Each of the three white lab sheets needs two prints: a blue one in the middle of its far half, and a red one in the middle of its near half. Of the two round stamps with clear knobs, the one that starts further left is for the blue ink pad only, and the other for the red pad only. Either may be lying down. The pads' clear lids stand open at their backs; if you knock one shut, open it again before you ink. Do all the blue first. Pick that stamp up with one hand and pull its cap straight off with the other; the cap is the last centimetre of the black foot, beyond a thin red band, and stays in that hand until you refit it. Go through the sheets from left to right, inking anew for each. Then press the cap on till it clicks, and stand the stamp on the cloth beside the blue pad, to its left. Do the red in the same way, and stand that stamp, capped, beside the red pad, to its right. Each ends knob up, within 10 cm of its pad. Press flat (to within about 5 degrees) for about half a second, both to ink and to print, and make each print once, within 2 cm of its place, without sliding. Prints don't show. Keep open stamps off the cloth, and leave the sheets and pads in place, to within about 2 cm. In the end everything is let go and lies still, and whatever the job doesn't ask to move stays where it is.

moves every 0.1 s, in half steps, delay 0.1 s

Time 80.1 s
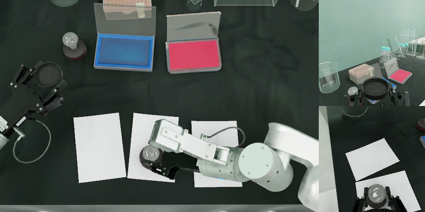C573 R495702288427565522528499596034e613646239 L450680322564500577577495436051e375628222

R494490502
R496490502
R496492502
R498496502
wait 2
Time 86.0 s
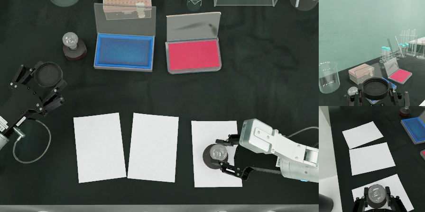C573 R529698286426563523528498596034e628623220 L450680322564500577577495436051e375628222

R509532478
R508526496
R508524500
R506522500
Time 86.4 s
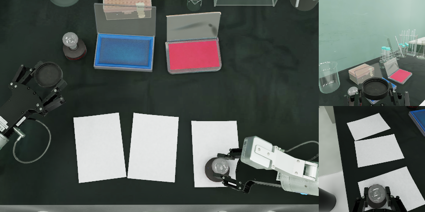C573 R531705282426564521527499596034e628623219 L450680322564500577577495436051e375628222

R504512500
R504510500
R506508500
R506508500
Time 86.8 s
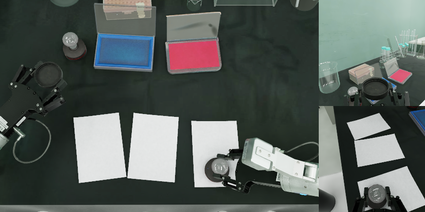C573 R531706282425563521526498596034e628624219 L450680322564500577577495436051e375628222

R506508500
R506508500
R501486514
R497464528
R495466526
R495480514
R498494502
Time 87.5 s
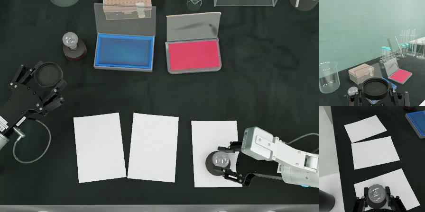C573 R531702285426564521527499596034e628624220 L450680322564500577577495436051e375628222

R498494502
R498494502
R498494502
R498496502
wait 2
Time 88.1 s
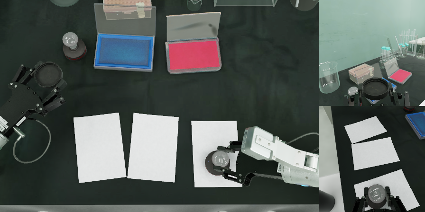C573 R531701285426564521527499596034e628624220 L450680322564500577577495436051e375628222

hold
R491478518500506500490
R480454537500512500490
R476448541502512502490
R476448539502512502490 L516502495
R476448541502514500490 L532502492
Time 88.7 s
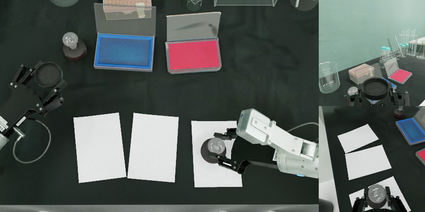C573 R527693292428564528536500593034e627624222 L450680322563500578577496437051e376629222

R474448539502512500490 L541502488
R474448541502512500490 L555504485502502498490
R474446545502512500490 L567506483
R474448543502510500490 L569506481
